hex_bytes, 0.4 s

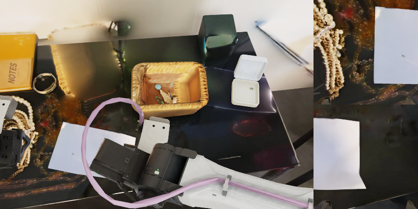R 3 669 206, -6 88 48, 98 13 -12, 49. L -282 670 243, 19 88 43, 98 -14 -14, 50. Camera 834, 4 89 45, 100 -5 0

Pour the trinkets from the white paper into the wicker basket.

done
